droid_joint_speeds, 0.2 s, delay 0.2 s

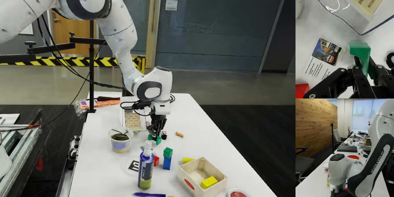R joints 33 51 -6 -101 9 154 68, 571 291 37, 1 1 -100, 72 69 1, 17. Camera 354 -507 607, 18 90 -41, 98 -15 9

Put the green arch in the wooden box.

[0.01, -0.06, -0.01, -0.01, -0.01, -0.05, 0.00, 1.00]
